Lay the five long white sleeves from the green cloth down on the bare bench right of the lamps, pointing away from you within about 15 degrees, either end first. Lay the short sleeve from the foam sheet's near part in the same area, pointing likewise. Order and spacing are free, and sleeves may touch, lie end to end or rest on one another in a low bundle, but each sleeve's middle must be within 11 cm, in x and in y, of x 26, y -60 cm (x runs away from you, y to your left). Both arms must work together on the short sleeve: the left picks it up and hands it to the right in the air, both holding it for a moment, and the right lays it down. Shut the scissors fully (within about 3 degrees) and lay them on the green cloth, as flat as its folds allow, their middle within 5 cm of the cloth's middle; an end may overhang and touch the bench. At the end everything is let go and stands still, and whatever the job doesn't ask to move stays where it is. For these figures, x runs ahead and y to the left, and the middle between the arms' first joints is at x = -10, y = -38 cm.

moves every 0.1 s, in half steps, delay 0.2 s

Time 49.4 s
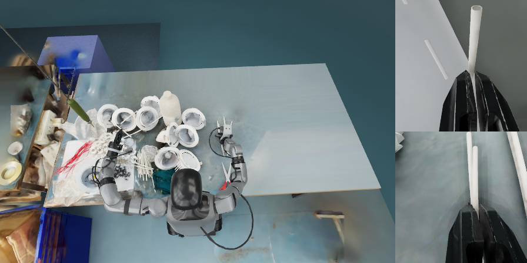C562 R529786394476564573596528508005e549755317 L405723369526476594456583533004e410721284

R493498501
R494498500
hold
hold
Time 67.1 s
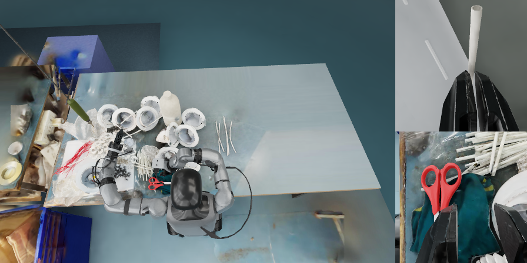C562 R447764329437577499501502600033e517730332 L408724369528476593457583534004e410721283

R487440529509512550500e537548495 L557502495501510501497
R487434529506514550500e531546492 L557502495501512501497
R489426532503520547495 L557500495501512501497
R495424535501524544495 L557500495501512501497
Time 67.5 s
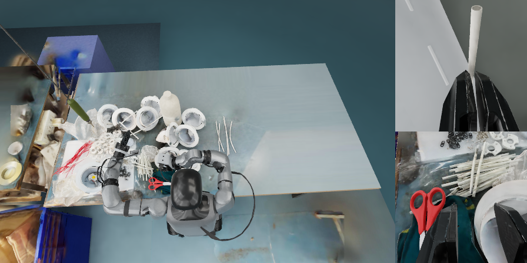C562 R446758335419558507509500600033e525737332 L417725368533476591459584536004e410721281

R501426535495528538500 L557500495501510501497
R505426534491530537500 L557500495501510501497
R508426528485532534500 L555500494503510503497
R509426527484532532500 L555500494504512501497
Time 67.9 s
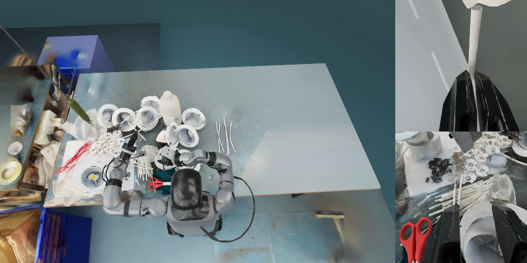C562 R447748343411541522527506596029e528743331 L426726367539476589462584539004e410721281

R504446513490518521500 L538498497503508503497
R503452509490516518500 L535500496501508501497
R504456510490518518500e479514495 L534502498501506501497
R503452511488518520500e473516495 L535500496501508501497
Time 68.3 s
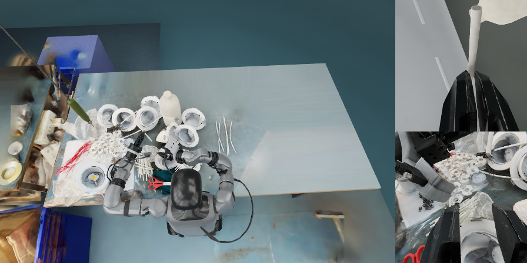C562 R449740348412532535542516589029e528745330 L433726366543476587464584541004e410721282

R503466506494512514500 L526500498
R504470504496508510495 L523502498
R503474503496508510495 L523500498501504501497
R500472500494506511500 L523500498
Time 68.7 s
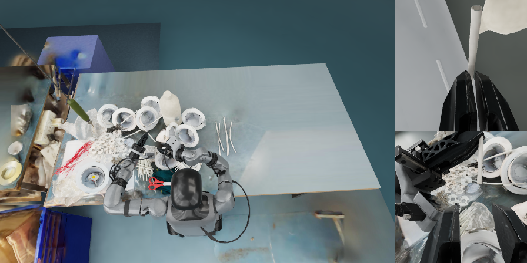C562 R450735352414528544550524583027e525746330 L437727366545476586465584542004e410721282

R497472500494506511500 L520500498501506501497
R499474499496504510500e476508495 L520500498
R499472499497506511500e473510495 L520502498
R499472499498506510500 L520502498501504501497
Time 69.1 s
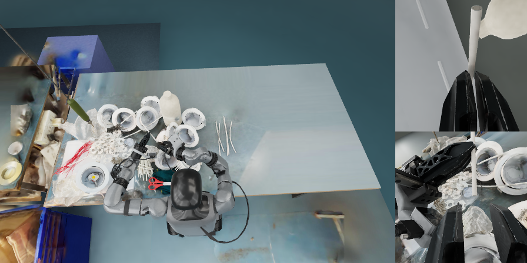C562 R451733354416526548554529579025e524747329 L440727366547475585466584543004e410721283

R501482501500504506500 L514502497
R497486494 L510502499
R495488489 L506502497
R495488489 L504502499
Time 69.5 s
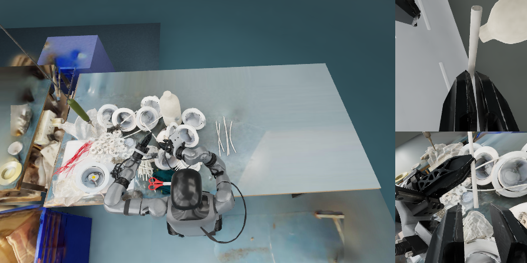C562 R451731355417525551556532576025e522747329 L442727366548474584467583544004e410721283

R493488490 L504502499
R493488487 L504502499
R495490489 L504502499
R496492493
R496496496
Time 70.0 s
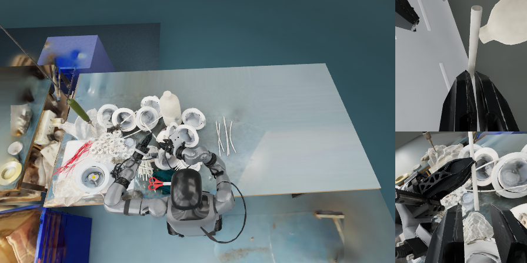C562 R451730354417524550556532577025e522747329 L442727365548475584467583544004e410721283

hold
hold
hold
R493510513500500500494
